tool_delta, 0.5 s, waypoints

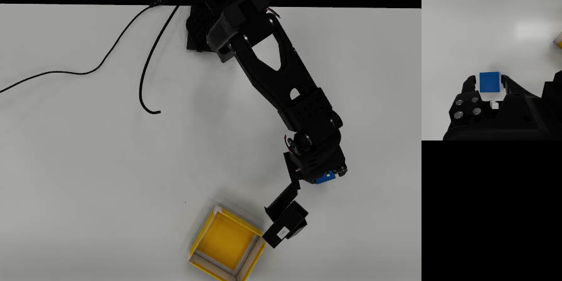R 182 549 -45, 29 85 -43, -94 19 -27, 35. Camera 627, 1 100 2, 100 -1 0

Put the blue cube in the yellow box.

R501501499500499499491
